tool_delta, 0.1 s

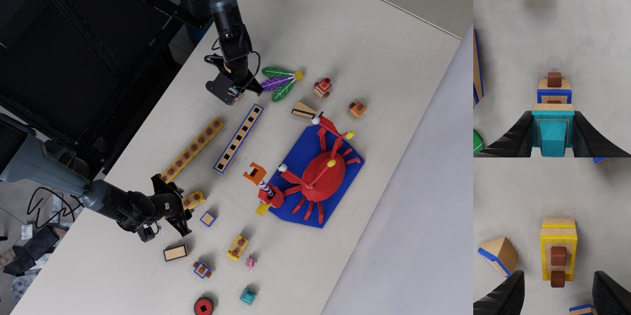R -139 890 72, 29 94 17, -51 0 86, 51. L 0 895 401, 1 100 0, -78 1 62, 30. Camera 964, 0 98 21, 100 0 0

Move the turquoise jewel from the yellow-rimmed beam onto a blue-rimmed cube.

R500500500500500500501 L501501504500500500470
